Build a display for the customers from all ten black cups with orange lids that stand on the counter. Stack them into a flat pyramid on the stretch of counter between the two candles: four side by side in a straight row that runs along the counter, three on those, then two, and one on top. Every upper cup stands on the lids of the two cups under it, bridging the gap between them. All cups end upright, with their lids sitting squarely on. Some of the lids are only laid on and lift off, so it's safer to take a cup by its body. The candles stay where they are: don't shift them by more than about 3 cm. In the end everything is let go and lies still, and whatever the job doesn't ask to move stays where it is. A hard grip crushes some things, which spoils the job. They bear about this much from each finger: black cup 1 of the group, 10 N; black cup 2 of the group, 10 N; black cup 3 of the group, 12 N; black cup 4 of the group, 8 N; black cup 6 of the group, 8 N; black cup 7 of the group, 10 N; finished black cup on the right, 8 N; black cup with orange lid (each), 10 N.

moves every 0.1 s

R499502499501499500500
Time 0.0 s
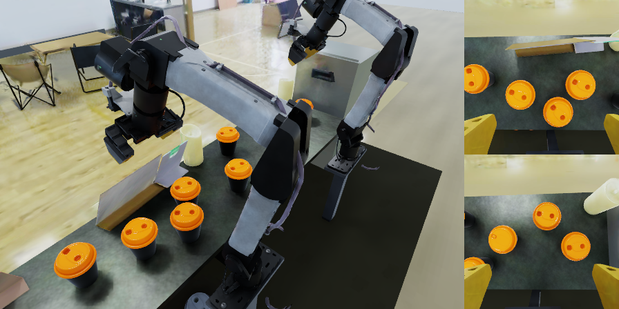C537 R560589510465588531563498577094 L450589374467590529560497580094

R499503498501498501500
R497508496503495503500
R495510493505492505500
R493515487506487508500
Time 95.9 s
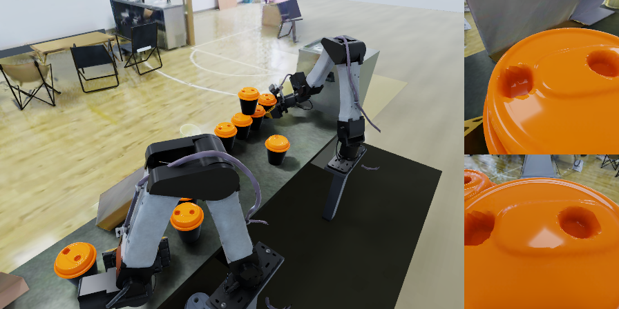C537 R536656536409542503501495600071 L438655357467545583593502536093

R505513494496502497500 L510509510502501493500
R505512494496503497500 L511508509501501494500
R505511494497503497500 L511507508501500494500
R505511494496502497500 L511506507501500495500
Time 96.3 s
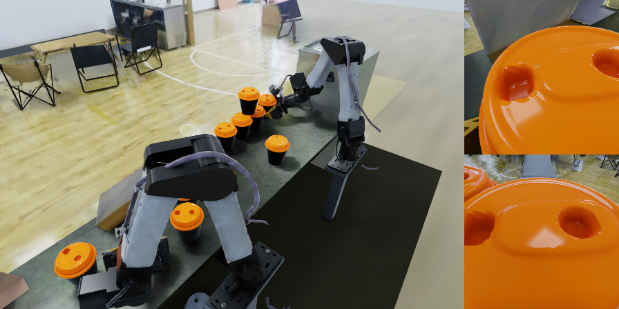C537 R536656536409542504501494600071 L438656357467545583593501536093

R505510493496502497500 L512506507501501494500
R505510494496502497500 L512506507501501495500
R505510494496502497500 L511505507501501495500
R505510494496502497500 L511505507501501495500
R505510494496502497500 L511505507501501495500
R505510494496502497500 L511505507501501495500
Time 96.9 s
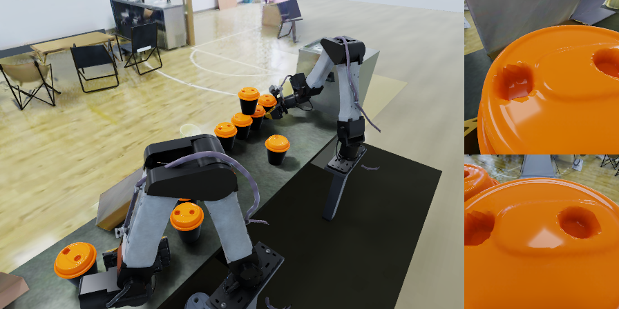C537 R536657535410543504502495600071 L438656357467545583593501536093

R504508495496502497500 L511505507501501495500
R503506497497502498500 L511505507501501495500
R502503499 L509505505501501496500
R501502499 L506503503
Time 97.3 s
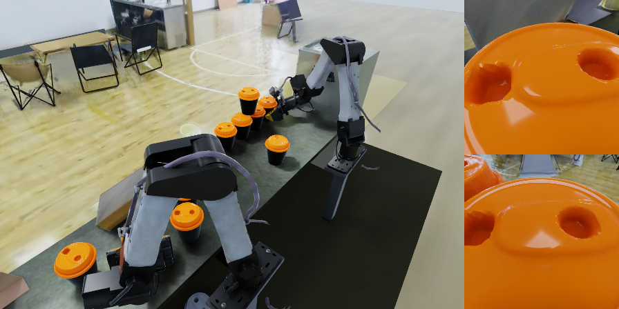C537 R537658534410544504503498600071 L440656359469545584594498535093

L503502501
L503502501
L503502501
L503502501
L503502501
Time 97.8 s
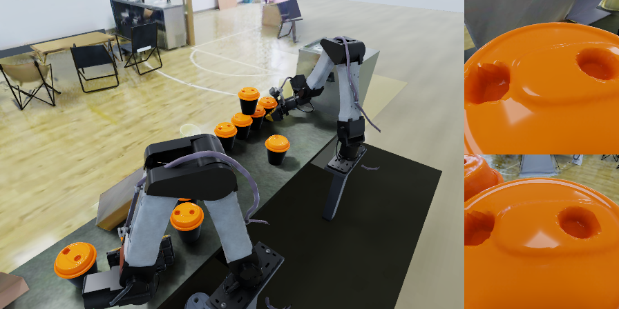C537 R537659534411545504503498600071 L440656359469545584594498535093

L502502501
L502502501
L501501501
hold
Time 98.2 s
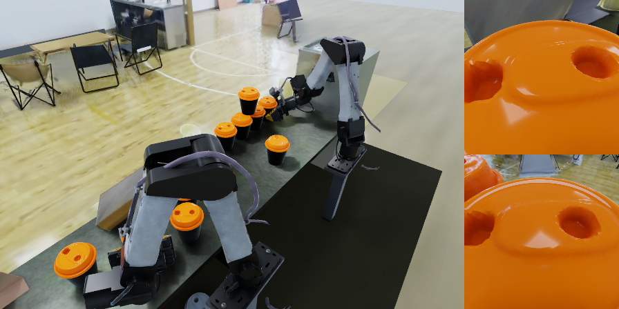C537 R537659534411545504504498600071 L440657359470545584594497535093

hold
hold
R500500500500500500523 L500501500499500500482
R500500500500500500523 L500501500500500500482
R500499500500500500512 L500501500500500500492
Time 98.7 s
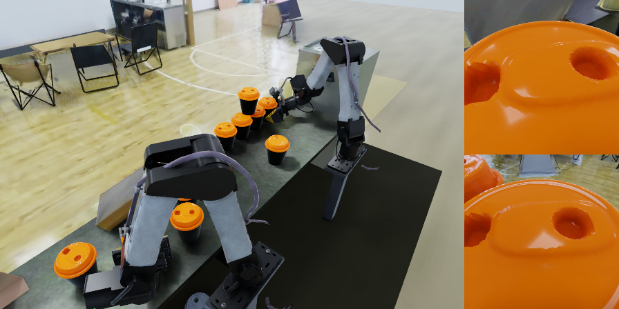C537 R537659534411545504504498600093 L441657359470545584594497535076

hold
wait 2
L500500500500500499493
L500500500500500500493
hold
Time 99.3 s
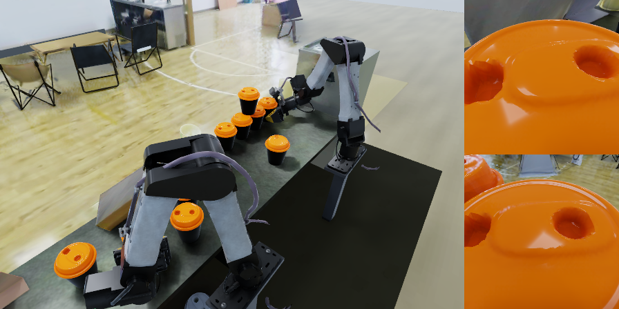C537 R537659534411545504504498600093 L441657359470545584594497535071

hold
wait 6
R502498500 L500497500
R503497500 L500494500501499500500
R508493500 L499486500503499502500
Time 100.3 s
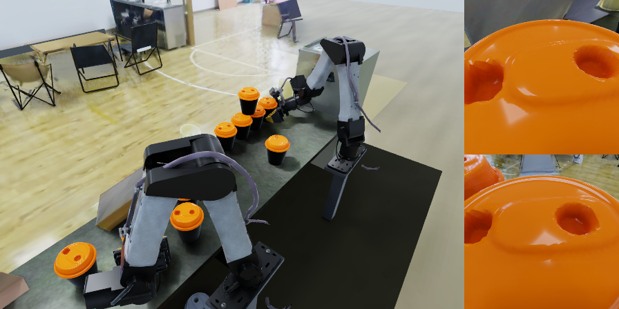C537 R537659534411545503504500600093 L441657359470545584594497535071

R511489501 L498477500505498502500
R513483502504499502500 L496463500505499504500
R516479505505499503500 L494454500505499504500
R516478504505499503500 L488443501503500506500
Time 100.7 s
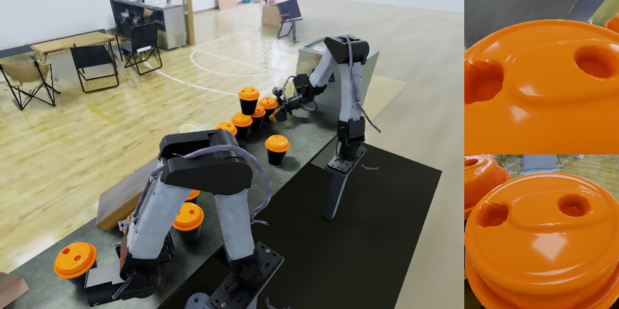C537 R541657532412547502504503600093 L443648361472542586593490535071

R515477504506498503500 L482436502501501508500
R513476505506498503500 L485435509500503508500
R513475506507498504500 L490437517500505507500
R512472509508499504500 L500444527500506506500
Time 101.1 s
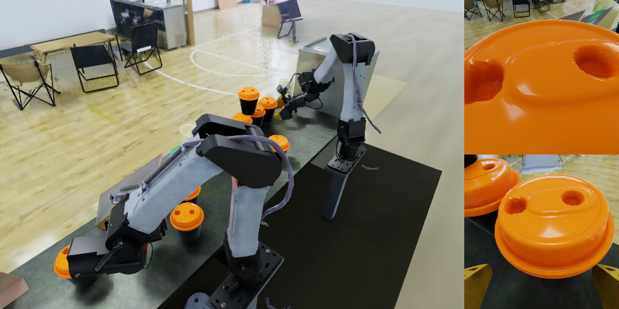C537 R546655531412548501504505600093 L441633364474541588595493531071

R511470510508499504500 L507448533500506505500
R511467511508498504500 L515454538500505502500
R512466511509498505500 L517459540499503501500
R514459509510500505500 L520465541499502499500
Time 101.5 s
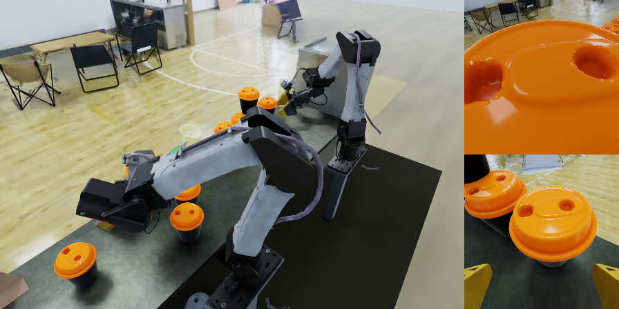C537 R551649530412548501504506600093 L447616380482539590598502519071

R516453504509502505500 L524473540498501495500
R510450496509507504500 L526483540498499492500
R503453489509511504500 L525486540497498492500
R497464476503515502500 L525489540497497492500
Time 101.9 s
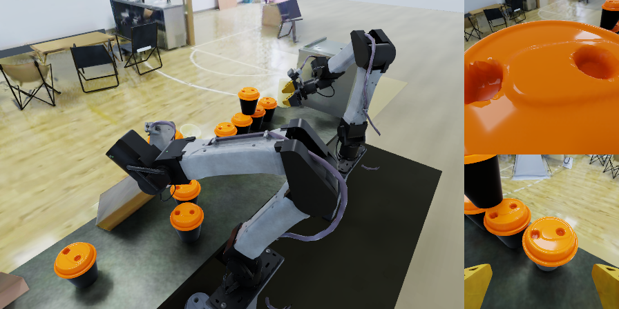C537 R553634528411544513511494599093 L458609396491539592600502509071

R493476470496517500500 L523490540497496493500
R489482468493520500500 L522492540496495494500
R489485469494522500500 L520493541496493495500
R489488468494524500500 L517492542497492498500
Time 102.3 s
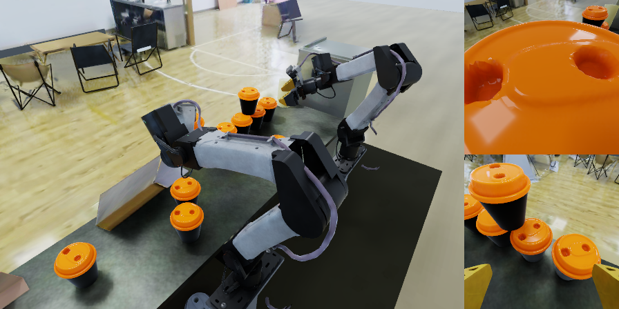C537 R547626513413543524523493597093 L470607412499542591600497502071

R490490470494525499500 L514491543498492499500
R492493475495526499500 L511491545498491499500
R496496479495526499500 L510487547499491501500
R500500483496525499500 L509483550501491503500
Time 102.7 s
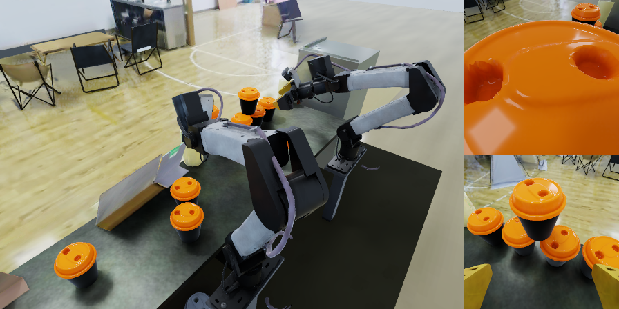C537 R541622497416544533535496593093 L480609428503546589600495500071

R502500485498524499500 L508484551502490503500
R503500486499523499500 L507486551503490503500
R504500486500522500500 L507488552503490503500
R506501486501521500500 L507490553503490503500
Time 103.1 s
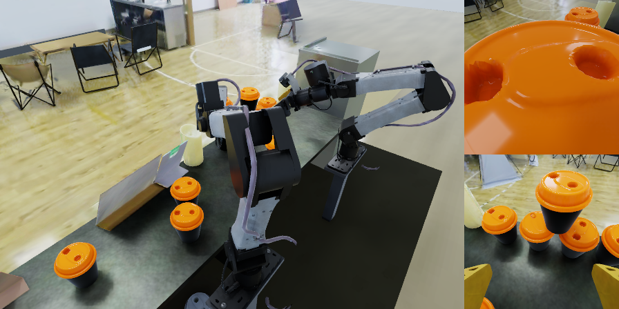C537 R539623486421546539543498590093 L488611443502548588600495500071

R507501484501519501500 L507491554503491503500
R508503482502517502500 L505494554503491502500
R509503479502515503500 L505495555504491502500
R512508476502512503500 L504498554504491502500
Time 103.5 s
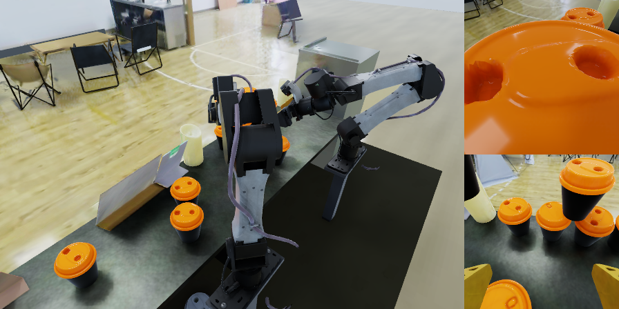C537 R539625473423547543547497588093 L494615460501550587600496501071

R515514473502509503500 L504500554504491502500
R517518473502505504500 L501502548504491502500
R518520474501502505500 L499502543505491502500
R516517480501501505500 L496501534505492502500
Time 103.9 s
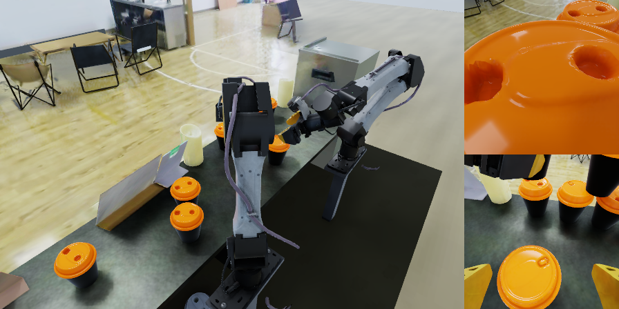C537 R545633457421548538541496591093 L499624476499551586600496504071

R514515485501501505500 L493500527505493502500
R509509493501502505500 L491496519505494502500
R506505498501503504500 L491492515505494502500
R503500503501504504500 L491486512506495502500
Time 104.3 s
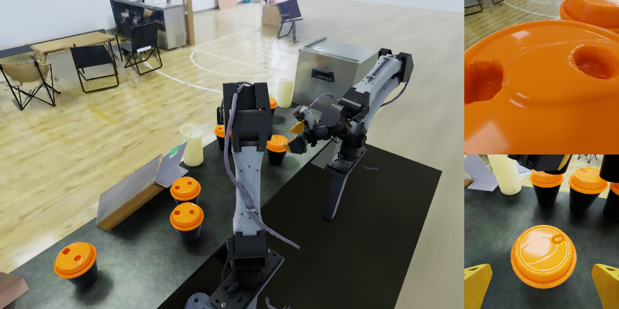C537 R548638451419547534538498592093 L499629480497551586600496506071

R502499505502504503500 L492482511506495502500
R501498506503504502500 L492481510506495502500
R501498506503504502500 L492482509505495502500
R500498506503503502500 L492482509505496502500
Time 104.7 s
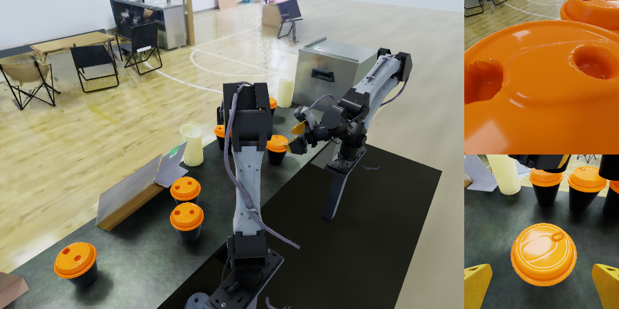C537 R548638451419547535539499592093 L499629480497551586600496506071

R500497506503503502500 L492482509505496502500
R500497506503503502500 L492482509505496502500
R500496506503503502500 L492482509505496502500
R500496506503503502500 L492482509505496502500
R500496506503503502500 L492482509505496502500
R500496505503503502500 L493485507504496502500
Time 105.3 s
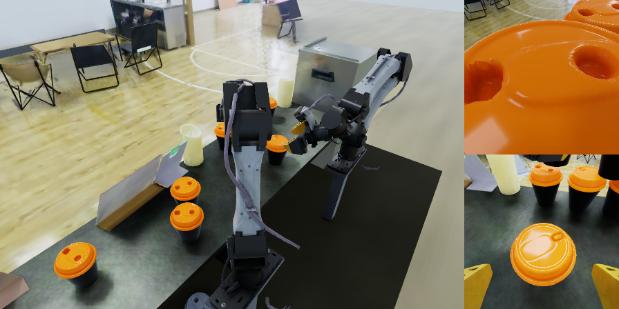C537 R548638451419547535539499592093 L499627482495549587600497507071

R500496506503503502500 L495492504502497501500
R499496505503503502500 L497497502
R499496505503503502500 L498498501
R499496505503503502500 L499499501
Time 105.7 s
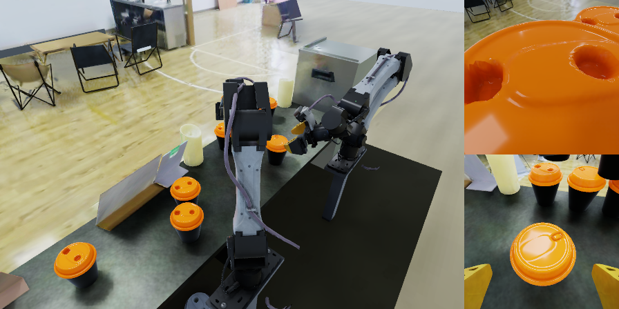C537 R548638452419547535539498592093 L498625483493547588600498509071

R499496505503503502500
R499496505503503502500
R499496505502503502500
R499496505502502502500
R499496505502502502500
R499496505502503502500
R499497505503502502500
R499496505502503502500
R499496505502503502500
R499495505502503502500
R499499505502503502500 L500500501
R498503504502504502500 L500500502
R497512504502505502500 L500501503
R496519505503506502500 L500502504
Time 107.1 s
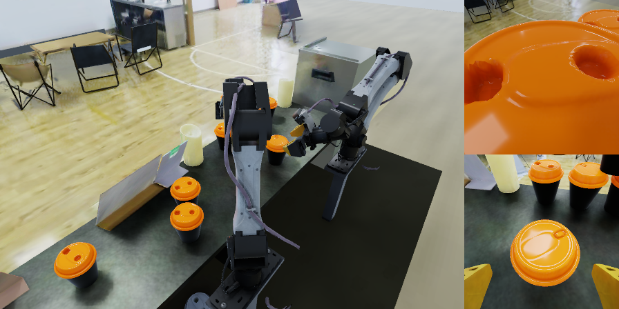C537 R547641451419547536541499591093 L497625484493547588600498509071

R495523506503507502500 L501504506
R495523508504508501500 L501505507
R494521510504508501500 L502507507
R494519512503508502500 L502508506
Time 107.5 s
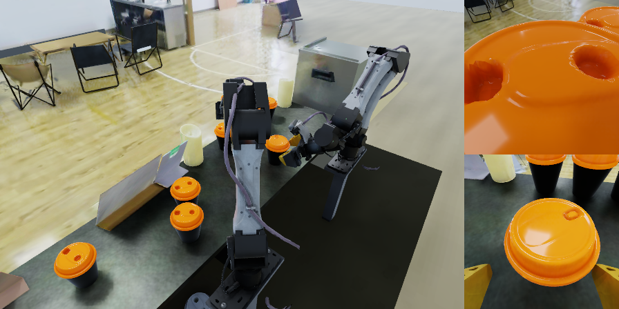C537 R545650450421547539544499590093 L498626486493547588600498509071

R493517514503508502500 L502509506
R493516515504507501500 L502509506
R496510513505505500500 L501505504
R497508513505504499500 L501504503
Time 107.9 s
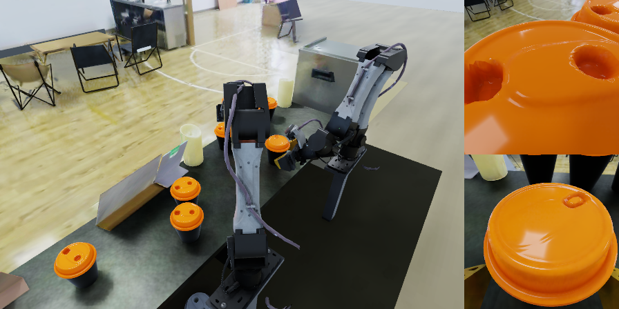C537 R543656452422546543548500588093 L498630487493548587600498509071

R495506511504504499500 L500503503
R495507511504503499500 L500504503
R496506509504502499500 L500504501
R497505509504502499500 L500503501
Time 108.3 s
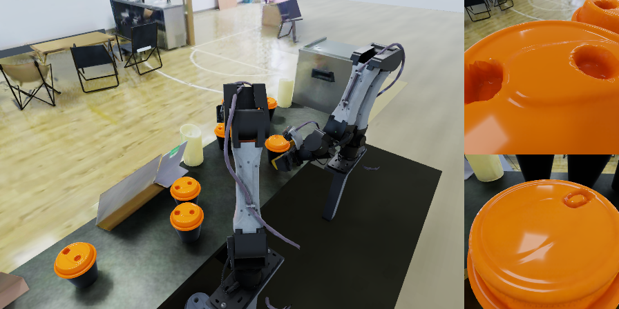C537 R541658453423546544550500587093 L498631488493548588600498509071

R497506509504502498500 L500503501
R496506509504502499500 L501504501
R497505509504502499500 L500505501
R498504509504502498500 L500504501
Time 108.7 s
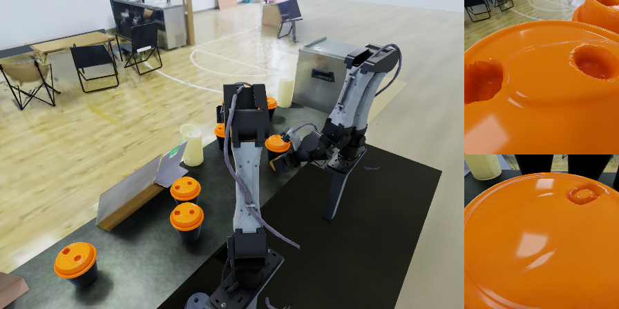C537 R539659454423546545550499586093 L498632489493547588600498510071

R499502508503502498500 L500503500
R499501506503502499500
R499500505502502500500
R499499505502502500500
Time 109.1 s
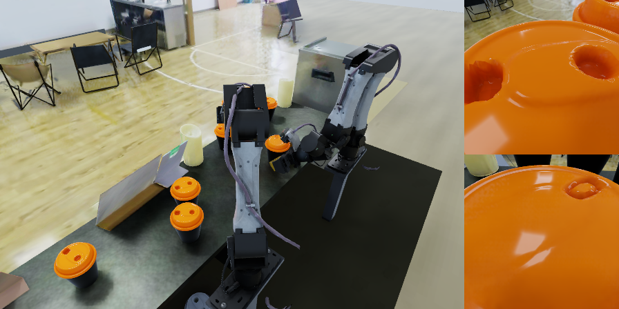C537 R539660455424546546550498586093 L498632489493547588600498510070

R498498505
R498498505
R498498505
R498498505502502501500
R498498505502502501500
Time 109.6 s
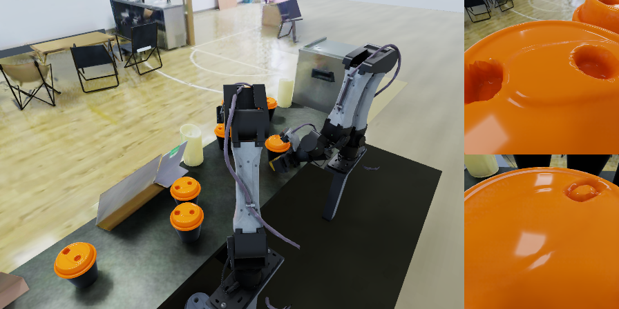C537 R539660455424546546551498586093 L498632489493547588600498509070

R500498504503502500500
R500498504 L501502500
R500498504 L501502500
R499497504
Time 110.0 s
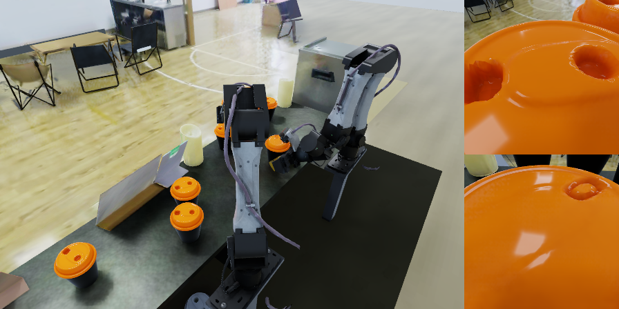C537 R539660455424546546551498586093 L498632489493547588600498509070

R499497504 L500502499
R499497504
R499497504
R499497504 L501502499
R499497504 L500502499
R499497504 L500502499
R499498503
R499498502 L501502499
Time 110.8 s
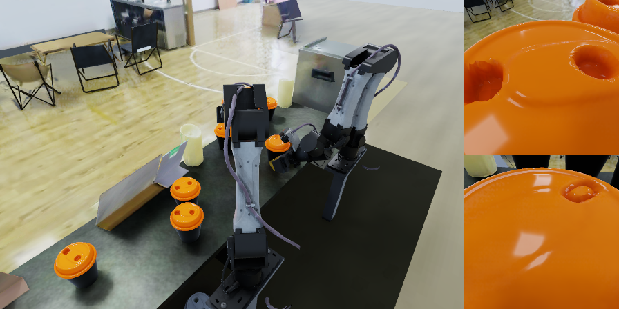C537 R539660455424546547551497586093 L498632489493547588600498509070

R499498502
R499498502
R499498502
R499498502
R499498500500500500480 L500501500500500500523
R500498499500500500480 L500500500500500500523
R499498499500500500484 L500500500500500500511
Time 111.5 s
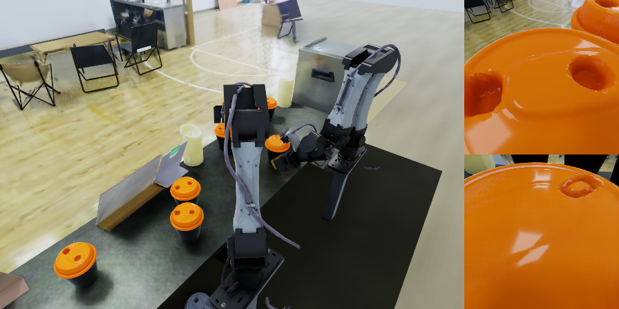C537 R540661456425547547551495586072 L498631489493547588600498509093

R498496498499500502493
R497496498
R497496498
R497496498
R497496498
R497496498
R497496498
R497496498
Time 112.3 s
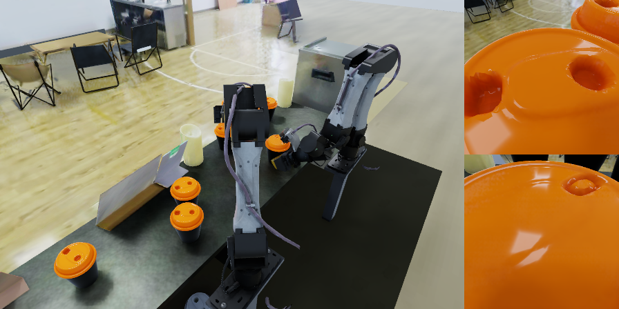C537 R540661456425546547551495586068 L498631489493547588600498509093

R498496498
R498497498
R498497499
R498498500
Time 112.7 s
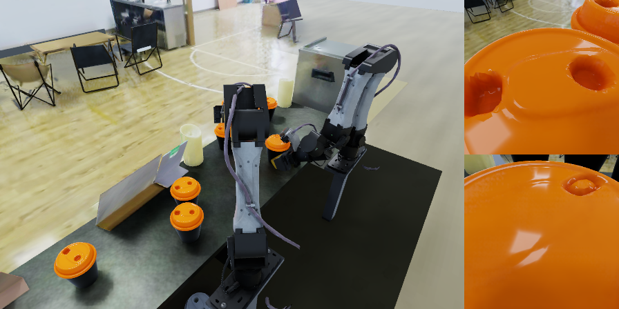C537 R540660456425546547551496586068 L498631489493547588600498509093

R498498499
R499498499
hold
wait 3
R499499500500500500505
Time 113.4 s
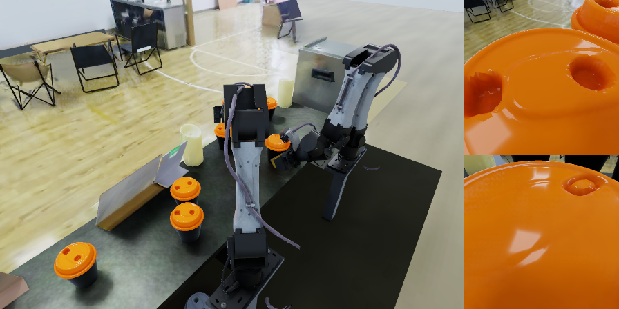C537 R539660455424546547551497586068 L498631489493547588600498509093

R499499500500500500505
hold
hold
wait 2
R500500499500500500493
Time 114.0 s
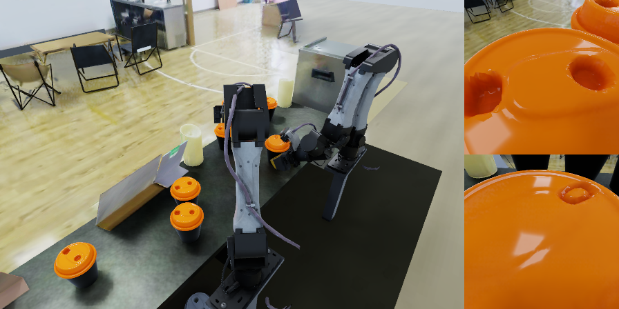C537 R539660455424546547551497586071 L498631489493547588600498509093

R500500499500500500493
hold
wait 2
R499500500500501500507
hold
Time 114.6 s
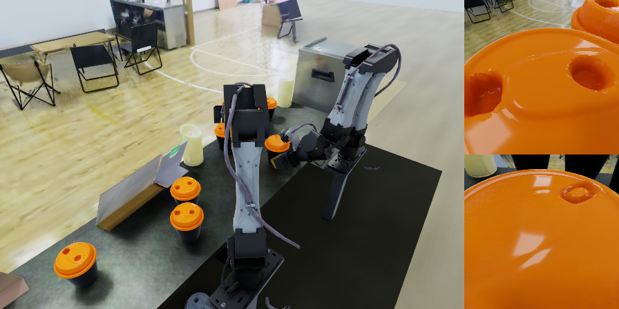C537 R539660455425546547551496586069 L498631489493547588600498509093

hold
hold
hold
R500500501500500500514
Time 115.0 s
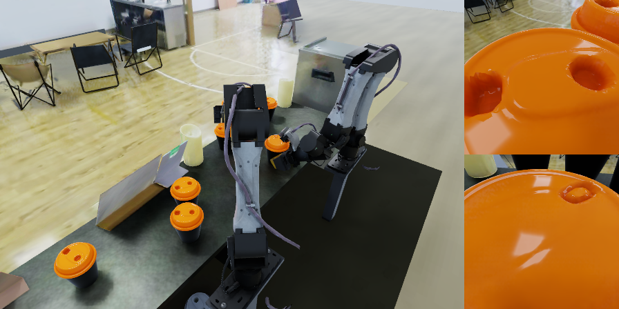C537 R539660455425546547551497586071 L498631489493547588600498509093

R501500501500500500505
hold
hold
hold
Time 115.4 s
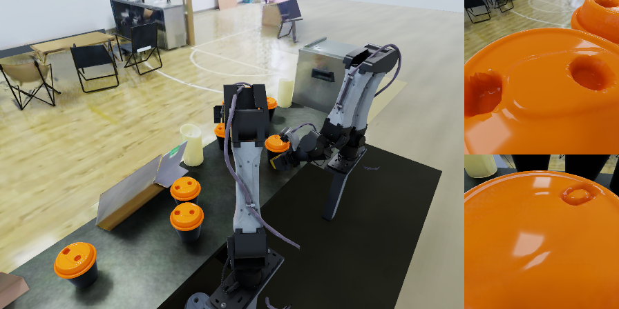C537 R539660455425546547551497586074 L498631489493547588600498509093

hold
hold
R501500500500500500493
R501501500500500500493
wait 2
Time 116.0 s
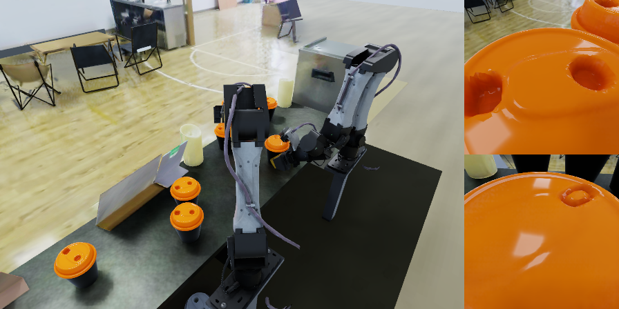C537 R539660455424546547551497586069 L498631489493547588600498509093

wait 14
L500498496
L500495493
L500488484
L501479476
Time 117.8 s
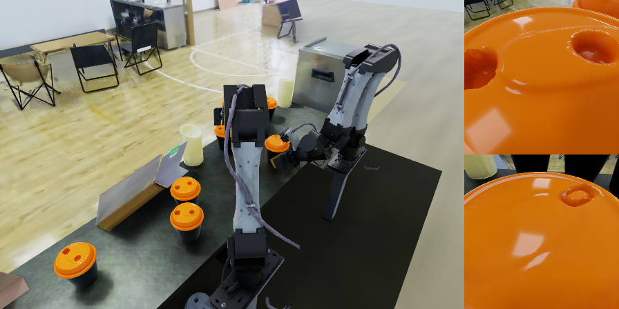C537 R539660455424545547552497586069 L498634486493549587600498509093

R501498501501500500500 L501464472
R501496501502500501500 L501451472505500501500
R500488501503501503500 L501444468505500501500
R500480501504501505500 L501445464503500500500
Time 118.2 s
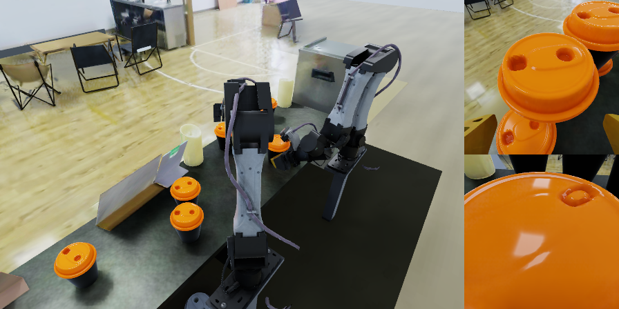C537 R540659456425545548552496585069 L499623477493550587600498510093

R498470501503502506500 L495449456503498500500
R497464502503502507500 L488454450504497501500
R493456505501503507500 L478467442503494501500
R490450508500503507500 L469478438502492501500
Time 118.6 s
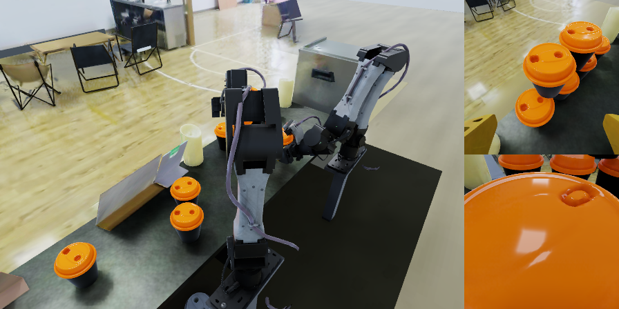C537 R542651459425542552554492584069 L498611461491548587599498512093

R489444518498505506500 L460488436502489501500
R490443527498506505500 L459494435502489501500
R491448533498504504500 L460498435501489501500
R492452534498500502500 L461501436501489501500
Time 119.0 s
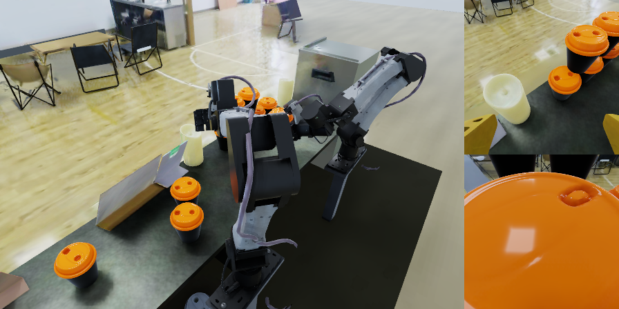C537 R541637471431539560564496577069 L484609439478548585597498526093

R494460533499496500500 L463503438501489501500
R493464529499492500500 L465506438501490501500
R493468524499489499500 L467509439501490501500
R493470521500487499500 L468510440501490501500
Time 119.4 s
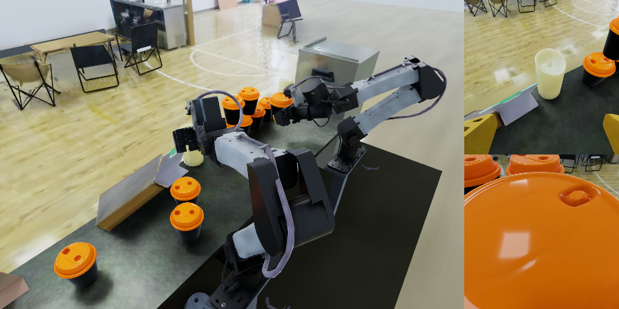C537 R543630486434542562567496574069 L471612418464547580591497542093

R491471518500485501500 L469511441500490501500
R491471517500484502500 L470512441500490502500
R491471515500482502500 L471513442500490502500
R490470515501481503500 L473515443500491502500
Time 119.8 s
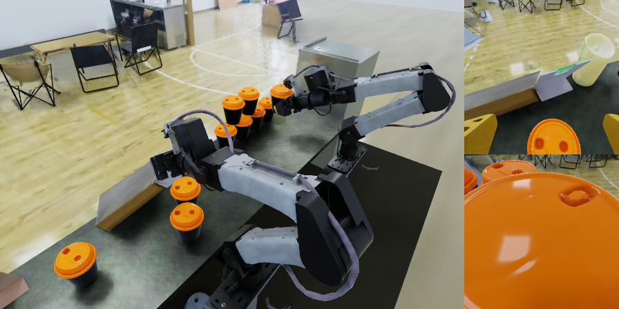C537 R545627496433545559564496576069 L459615396449547572580497560093

R490470515501479504500 L475515446500491502500
R489471516501478504500 L477517448500492502500
R487472518502475504500 L478517449500492502500
R485471520503473505500 L477517449500491502500
